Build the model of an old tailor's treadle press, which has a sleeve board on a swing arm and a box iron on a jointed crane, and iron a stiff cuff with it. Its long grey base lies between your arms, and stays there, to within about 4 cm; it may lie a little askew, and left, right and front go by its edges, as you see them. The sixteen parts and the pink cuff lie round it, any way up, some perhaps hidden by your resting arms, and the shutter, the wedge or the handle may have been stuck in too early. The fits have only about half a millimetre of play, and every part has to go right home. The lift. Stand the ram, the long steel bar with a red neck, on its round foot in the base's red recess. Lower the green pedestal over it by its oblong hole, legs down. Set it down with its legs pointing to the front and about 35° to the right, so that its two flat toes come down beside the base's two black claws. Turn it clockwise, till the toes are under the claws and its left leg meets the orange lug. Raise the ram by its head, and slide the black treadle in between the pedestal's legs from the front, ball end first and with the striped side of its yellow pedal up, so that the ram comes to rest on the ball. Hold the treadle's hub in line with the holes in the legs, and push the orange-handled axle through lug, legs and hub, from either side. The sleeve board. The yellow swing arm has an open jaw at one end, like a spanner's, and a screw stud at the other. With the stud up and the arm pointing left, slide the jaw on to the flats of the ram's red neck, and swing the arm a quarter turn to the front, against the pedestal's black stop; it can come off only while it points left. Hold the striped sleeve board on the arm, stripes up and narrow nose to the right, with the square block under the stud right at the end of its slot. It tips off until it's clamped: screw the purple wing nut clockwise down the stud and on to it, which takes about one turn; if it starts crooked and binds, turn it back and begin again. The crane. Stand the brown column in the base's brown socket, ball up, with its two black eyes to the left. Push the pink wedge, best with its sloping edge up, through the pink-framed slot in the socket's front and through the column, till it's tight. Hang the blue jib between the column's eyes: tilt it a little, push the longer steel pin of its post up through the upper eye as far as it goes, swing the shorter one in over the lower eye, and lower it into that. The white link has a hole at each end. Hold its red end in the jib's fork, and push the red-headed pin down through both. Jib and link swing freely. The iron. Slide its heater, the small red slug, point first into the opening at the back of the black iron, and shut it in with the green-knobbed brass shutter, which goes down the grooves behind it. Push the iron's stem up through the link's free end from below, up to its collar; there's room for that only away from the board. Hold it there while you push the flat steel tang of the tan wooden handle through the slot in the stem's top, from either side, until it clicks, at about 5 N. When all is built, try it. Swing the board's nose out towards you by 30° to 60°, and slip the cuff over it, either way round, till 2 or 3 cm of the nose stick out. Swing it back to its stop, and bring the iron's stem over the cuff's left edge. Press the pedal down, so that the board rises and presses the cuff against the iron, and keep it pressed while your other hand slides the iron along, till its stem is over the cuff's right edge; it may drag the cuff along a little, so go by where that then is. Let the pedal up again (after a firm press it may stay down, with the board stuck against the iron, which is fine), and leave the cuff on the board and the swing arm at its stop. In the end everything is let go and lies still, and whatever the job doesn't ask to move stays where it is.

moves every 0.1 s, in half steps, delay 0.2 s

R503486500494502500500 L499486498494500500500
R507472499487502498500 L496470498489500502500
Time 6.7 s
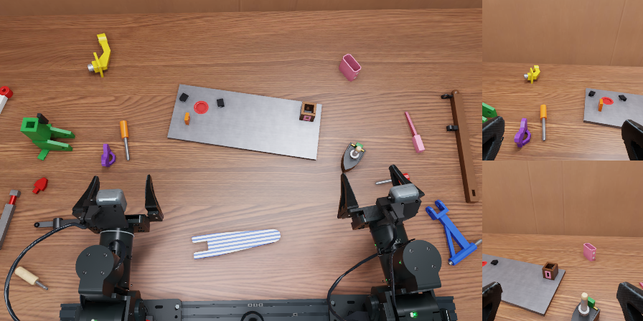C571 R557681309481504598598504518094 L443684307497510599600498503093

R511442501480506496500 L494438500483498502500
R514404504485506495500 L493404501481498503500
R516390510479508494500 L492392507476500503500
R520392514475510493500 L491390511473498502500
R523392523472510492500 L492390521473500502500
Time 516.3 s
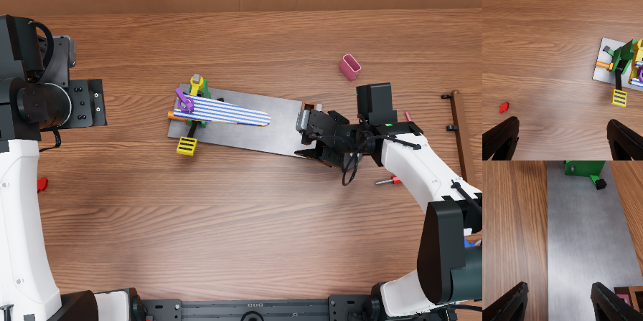C571 R530706334431568524520486597052 L433648328496588548600500508069

R501524483498490510500
R500516484497492508500
R500510484497494508500
R500510484497496508500
R500510484495496507500
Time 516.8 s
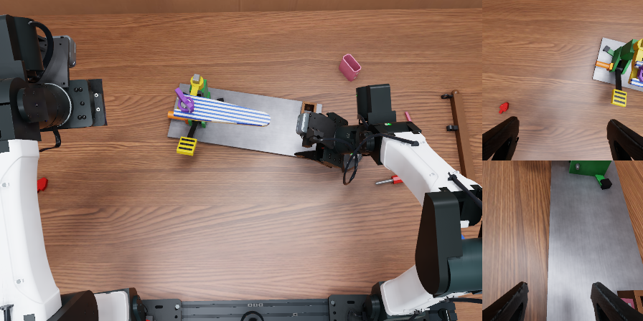C571 R530708334429567522517485597052 L433648328496588548600500508069

R500512484495496507500
R501510486495498507500
R501510486495498507500
R501512486495498507500
R501512486495496507500
R500510484495496507500
R501510486495498507500
R501510486495498507500
R501510486495498507500
R501510486495498507500
R501510486495498507500
R501510486495498507500
R501510486495498507500
R501510486495498507500
R501510486495498507500
R499508490497498505500
R499504493
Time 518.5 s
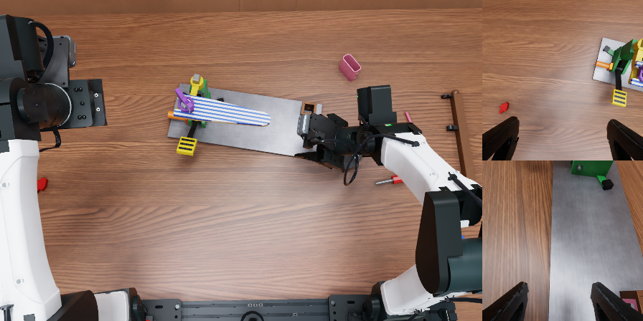C571 R530708332428566521517487598052 L433648328496588548600500508069

R499504496
R499504496
R500504497
R502504496
R500504497
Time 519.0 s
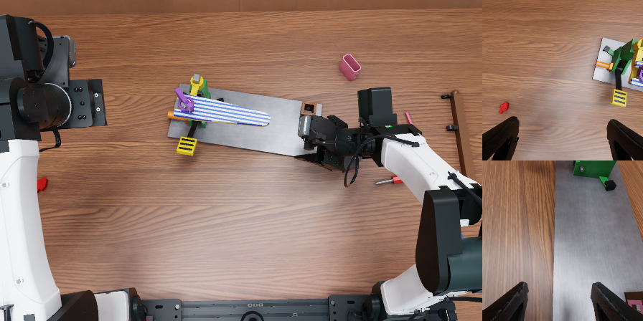C571 R530708332427565521516487598052 L433648328496588548600500508069

R502492496499500496500
R502480496496500490500
R506468498497502479500
R508448512505504469500
R511438519511504461500
R514436519511506455500
R519448518509508450500
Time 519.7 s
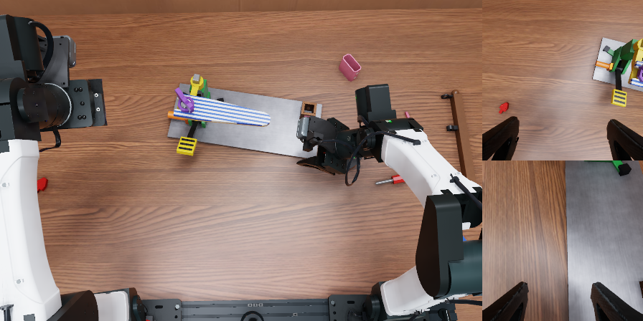C571 R531706328435575514516495599052 L433648328496588548600500508069

R523456517508510448500
R526466517506510447500
R529470517506512447500
R527480519508510448500
R527492519505512451500
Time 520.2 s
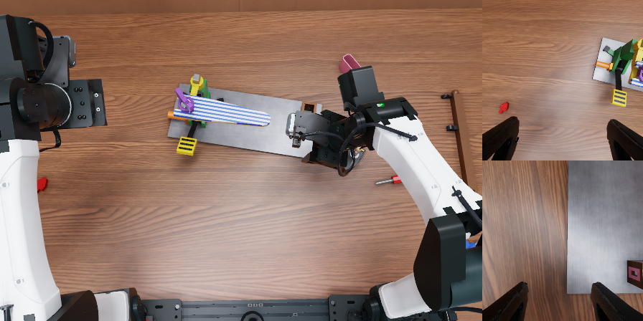C571 R533701328461591512514493599052 L433648328496588548600500508069

R524502516503510458500
R522504516504510465500
R519500515506508473500
R513496515506506479500
R509492513505506485500
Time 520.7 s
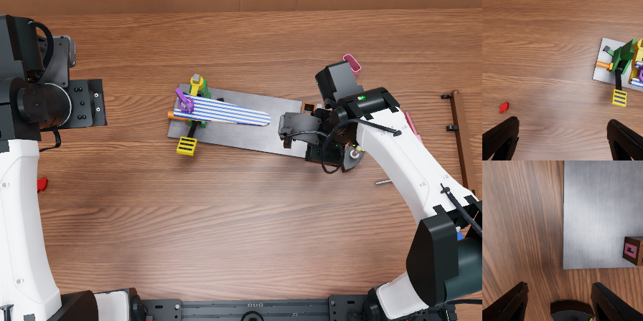C571 R536702328483598512515490598052 L433648328496588548600500508069

R505488512506504489500
R503486513506502492500
R502486511505502493500
R499486511506502495500
R499486511506502495500
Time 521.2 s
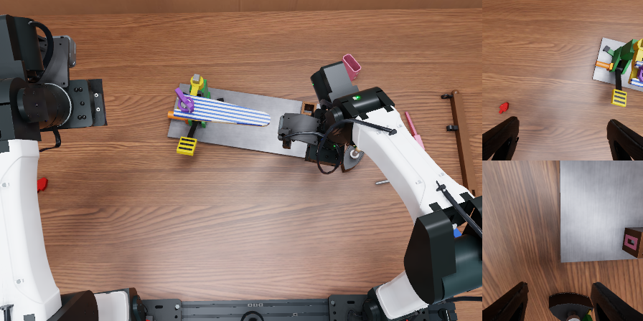C571 R538703328488598512516490598052 L433648328496588548600500508069

R501486510505502496500
R499486508505500496500
R504492505504500507500
R507496499503498519500
R509494498505494530500
R512488492509492537500
R505474496514490543500
R502470493515488545500
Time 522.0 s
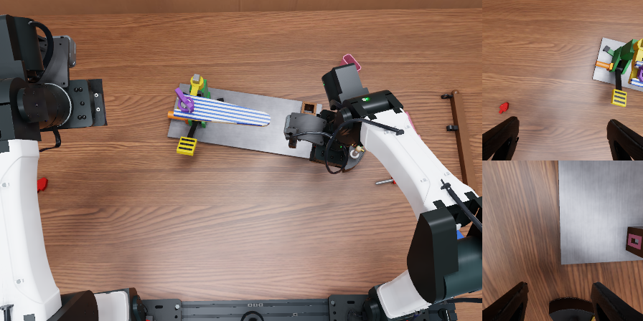C571 R540705329476596513519491598052 L433648328496588548600500508069

R495474494511488533500
R493476492511488533500
R493476495513488536500
R500476494512490532500
R498474494511490528500
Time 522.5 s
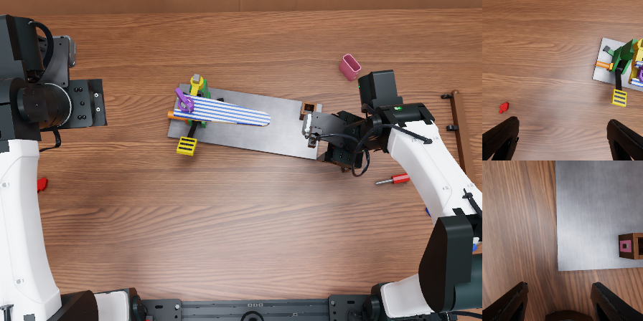C571 R542704329454587518519490598052 L433648328496588548600500508069

R493474495511492519500
R492478497511494512500
R492480497508494506500
R495482497505496503500
R497484497507498502500
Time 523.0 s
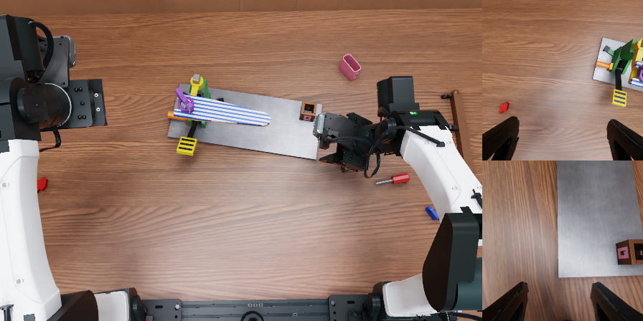C571 R542703329444581518517490598052 L433648328496588548600500508069

R499484498506498500500
R499484498
R499484498
R499484498
R499484498
R499484498
R499484498
R499486498
R499492498
hold
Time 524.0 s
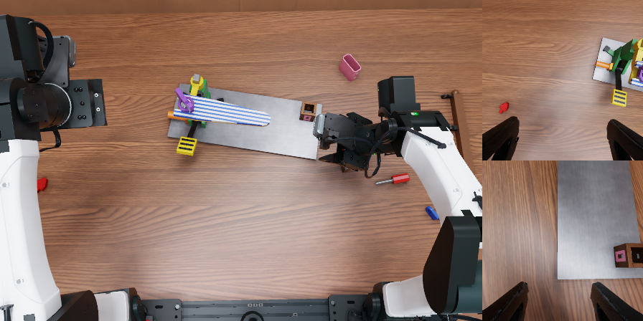C571 R542701329443580520516487598052 L433648328496588548600500508069

hold
hold
R509504492497500503500
R515506487
R521510484495500504500
R515510487
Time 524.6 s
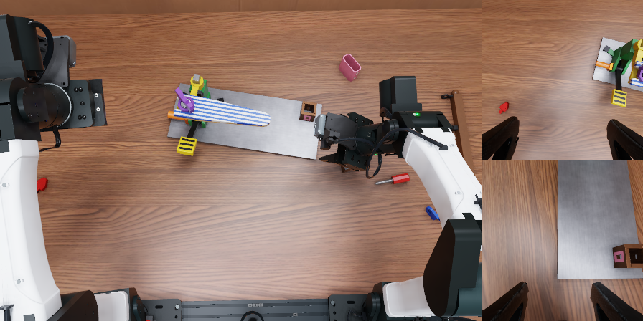C571 R543701328443580519516488598052 L433648328496588548600500508069

R514510488
R511510488497498503500
R515510487
R515510487496498501500
R514512488
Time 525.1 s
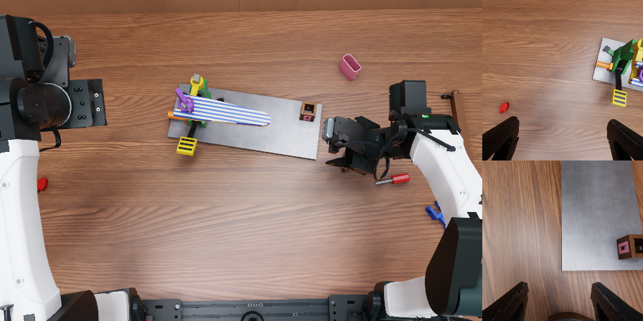C571 R546702326441579518516489598052 L433648328496588548600500508069

R509510492
R505510493
R502510493
R502510493
R502510496
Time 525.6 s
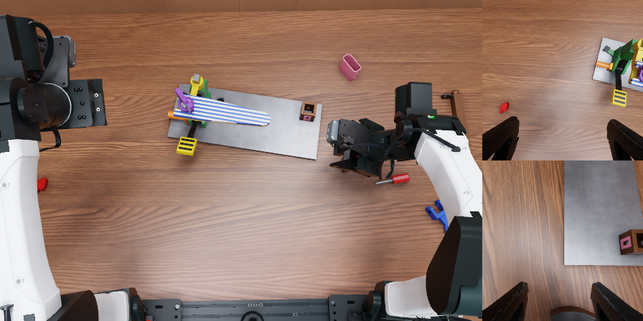C571 R547702325441579518515489598052 L433648328496588548600500508069

R502508496
R502508496
R502508496
R502508496
R502508496
R502508496
R502508496
R502506499
R500504500
hold
R500504500
